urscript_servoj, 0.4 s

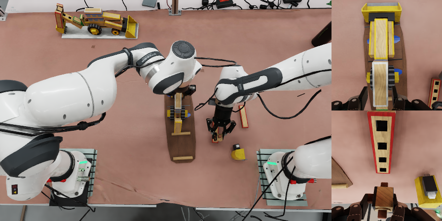R joints -3 18 46 -143 26 122 30, 135 -204 81, -72 8 -69, -10 -100 -1, 43. L joints -83 17 25 -109 -9 124 -53, 300 -9 210, -1 0 -100, -2 -100 0, 44. Camera -49 27 1057, 31 3 -95, 0 -100 -3
servoj([-0.0477, 0.3192, 0.8006, -2.5032, 0.4514, 2.1352, 0.5152]) # right
rq_move(132) # right
servoj([-1.4521, 0.2977, 0.4399, -1.9018, -0.1603, 2.1561, -0.9322]) # left
rq_move(127) # left

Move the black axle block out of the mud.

servoj([-0.0244, 0.3238, 0.8022, -2.4968, 0.4298, 2.1582, 0.5510]) # right
rq_move(248) # right
